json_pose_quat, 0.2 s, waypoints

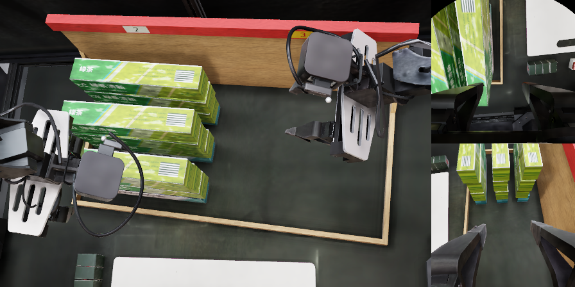R 212 -179 250, 7 78 -62, 100 -9 0, 53. L 107 120 250, 0 0 -100, -100 10 0, 52. Camera -17 -214 850, 29 22 -93, 6 -98 -21
{"right": {"position": [0.212, -0.179, 0.250], "rotation": [0.294, -0.666, -0.605, -0.321], "gripper": 0.053}, "left": {"position": [0.107, 0.120, 0.250], "rotation": [0.002, -0.672, 0.740, -0.002], "gripper": 0.052}}

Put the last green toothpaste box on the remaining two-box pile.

{"right": {"rotation": [0.294, -0.667, -0.604, -0.321]}, "left": {"position": [0.107, 0.119, 0.246], "rotation": [0.003, -0.675, 0.738, 0.003], "gripper": 0.053}}
